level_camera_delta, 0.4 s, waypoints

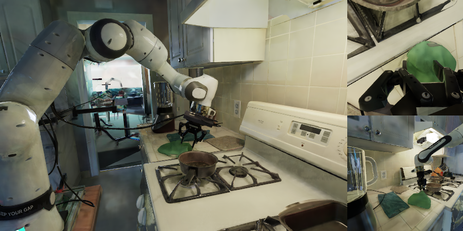R 52 339 877, -33 94 7, -93 -34 14, 50. Camera 402, -1 21 98, 100 5 0

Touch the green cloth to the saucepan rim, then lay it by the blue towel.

R499516498498491500501
